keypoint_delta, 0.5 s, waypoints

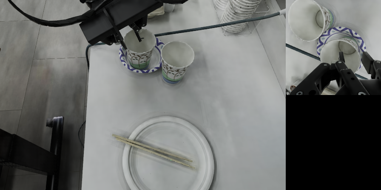R -22 388 349, 30 95 10, -88 32 -36, 37. Camera 539, 2 89 45, 100 -2 0

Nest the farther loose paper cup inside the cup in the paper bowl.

R582498464484505506493499505
